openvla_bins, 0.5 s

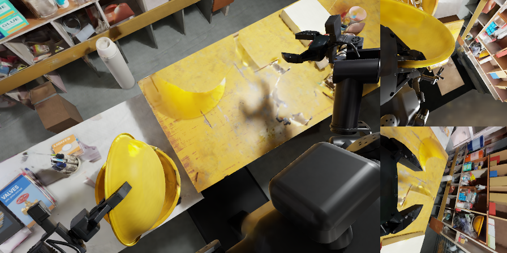R 395 -338 911, -65 -33 69, 60 -77 20, 103. L -191 178 642, 67 -63 40, 46 -8 -88, 17. Camera 1153, 0 -26 -97

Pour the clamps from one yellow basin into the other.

128 128 128 128 128 128 255 129 127 128 127 124 132 0
